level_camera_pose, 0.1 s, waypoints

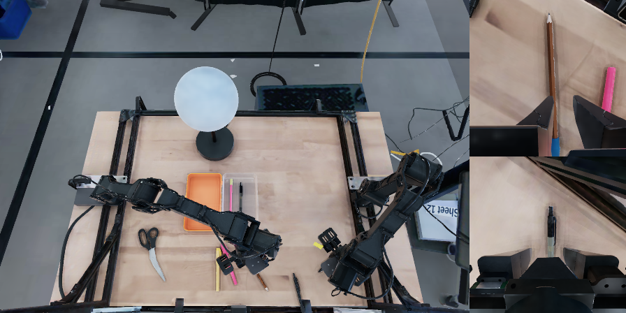R 335 1018 91, 2 100 4, 56 2 -83, 47. L 39 961 75, 16 93 -32, -86 -2 -51, 17. Camera 1033, -1 91 41, 100 1 0
R584755273502600504556502417047 L510740269516593468414498449017

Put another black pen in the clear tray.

R584754273503600504556502417046 L510740268516593467414497449017
